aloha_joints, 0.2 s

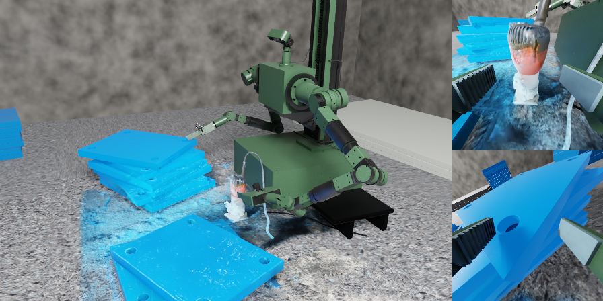R joints 70 -81 -74 -126 26 40 7, 397 -394 245, 93 1 -37, -11 -94 -31, 86. L joints -83 -27 147 -109 22 -31 -39, 294 246 169, 17 -95 -27, -98 -18 1, 86. Camera 938 1742 965, -32 -88 -34, -94 34 0
[-1.447, -0.479, 2.563, -1.899, 0.378, -0.539, -0.685, 1.00, 1.216, -1.419, -1.296, -2.201, 0.454, 0.702, 0.124, 1.00]

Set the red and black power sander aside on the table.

[-1.462, -0.514, 2.582, -1.880, 0.394, -0.520, -0.689, 1.00, 1.216, -1.419, -1.296, -2.201, 0.454, 0.702, 0.124, 1.00]
